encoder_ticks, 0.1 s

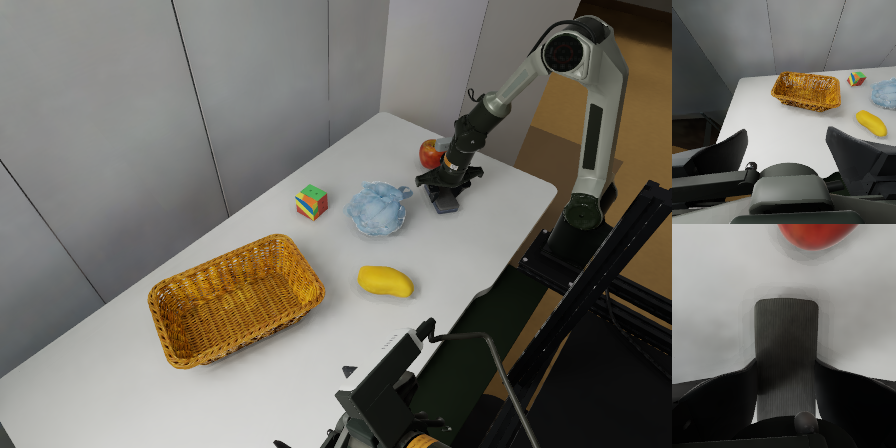R joints -1 109 -40 -37 17 71, 300 -348 22, 18 -16 -97, -61 -79 2, 51. L joints -1 1 -29 0 64 1, 111 306 270, 84 4 -54, 1 -100 -6, 100. Camera -9 418 738, 45 -52 -73, -75 -66 1
2034,3284,1591,1630,2243,2856,51,2038,2060,1722,2053,2772,2064,100

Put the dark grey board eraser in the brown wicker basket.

2067,3222,1594,1660,2287,2834,11,2038,2060,1722,2053,2772,2064,100
